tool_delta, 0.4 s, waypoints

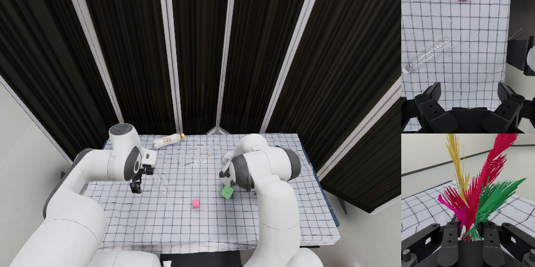R 405 1013 468, 79 33 -52, -58 13 -80, 20. L -245 773 408, -1 100 -3, 1 -3 -100, 85. Camera 1079, 1 74 67, 100 -2 0

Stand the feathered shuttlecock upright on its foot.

R499501501500499499542
